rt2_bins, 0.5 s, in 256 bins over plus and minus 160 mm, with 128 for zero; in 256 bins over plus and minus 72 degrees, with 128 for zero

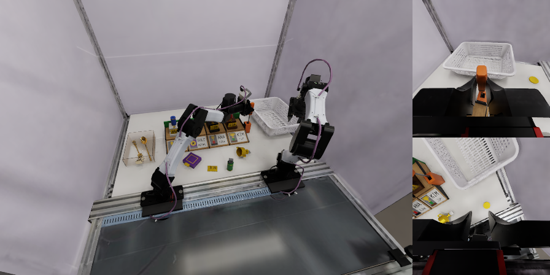R 179 -416 228, 50 -26 -82, -46 -89 0, 44. L 382 -270 189, 24 -97 1, -97 -24 -4, 20. Camera -432 176 756, 72 -14 -68, -19 -98 0

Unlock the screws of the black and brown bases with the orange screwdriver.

0 128 128 128 128 128 128 129 128 125 127 124 125 127 255
